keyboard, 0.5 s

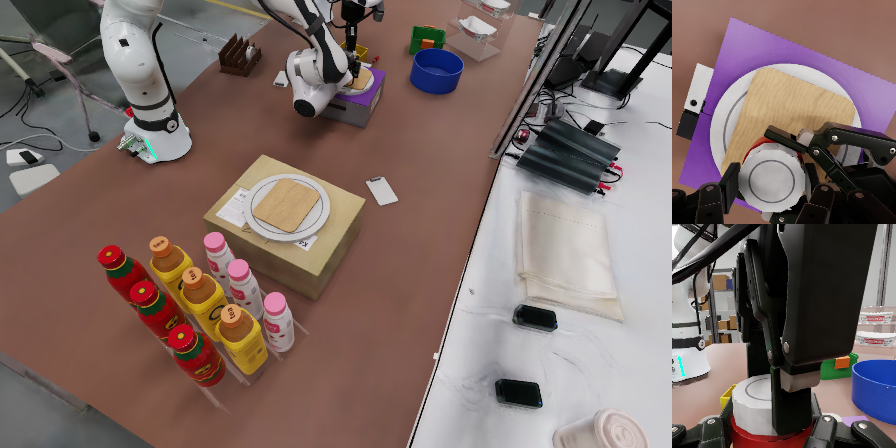R 85 669 1219, 40 1 92, 92 1 -40, 58. L 82 648 1208, 0 100 0, 1 0 -100, 53. Camera 841, 5 80 59, 100 -6 0

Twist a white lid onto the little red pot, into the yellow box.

R> x40 L> x39
